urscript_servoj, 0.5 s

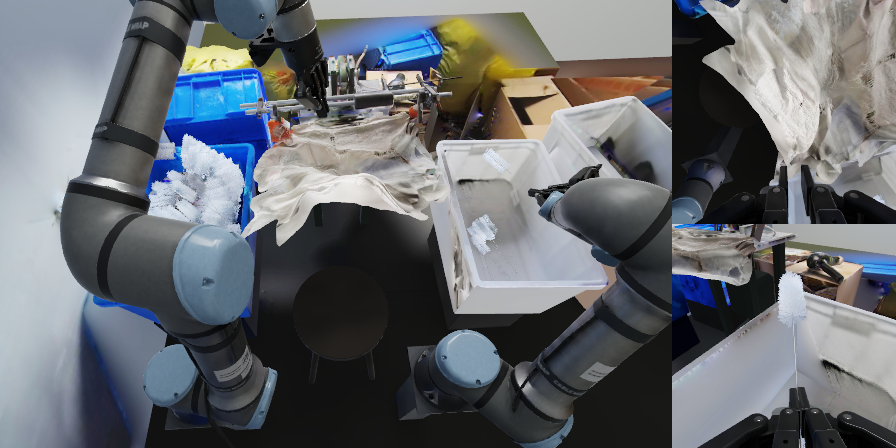R joints -134 -119 -111 -26 145 -72, 488 -657 114, 68 48 -56, 58 -82 -1, 4. L joints -105 -101 -55 -115 75 -85, 464 -28 476, -9 -24 -97, 94 -34 0, 15. Camera -174 -28 994, 55 -2 -83, -5 -100 -1
servoj([-2.3432, -2.0728, -1.9338, -0.4505, 2.5252, -1.2489]) # right
rq_move(244) # right
servoj([-1.8350, -1.7671, -0.9628, -2.0084, 1.3118, -1.4860]) # left
rq_move(211) # left

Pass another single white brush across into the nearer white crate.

servoj([-2.4260, -2.1244, -1.9504, -0.4047, 2.5644, -1.2943]) # right
rq_move(254) # right
rq_move(210) # left
